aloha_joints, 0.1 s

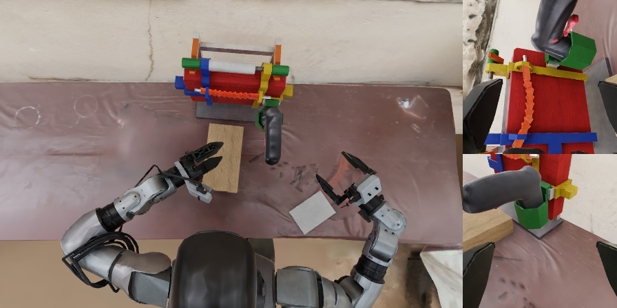R joints 6 -48 -41 -12 42 19 66, 253 -258 208, 74 64 -22, 66 -75 4, 81. L joints -38 76 -38 -38 11 0 -7, 275 24 212, 55 -82 -17, -23 5 -97, 81. Camera 158 2 860, 17 -1 -98, 4 -100 2
[-0.664, 1.326, -0.658, -0.656, 0.185, -0.004, -0.129, 0.99, 0.106, -0.835, -0.724, -0.204, 0.740, 0.340, 1.155, 0.99]

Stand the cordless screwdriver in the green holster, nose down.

[-0.531, 1.480, -0.576, -0.721, 0.143, -0.027, -0.008, 1.00, 0.106, -0.835, -0.724, -0.204, 0.740, 0.340, 1.155, 1.00]
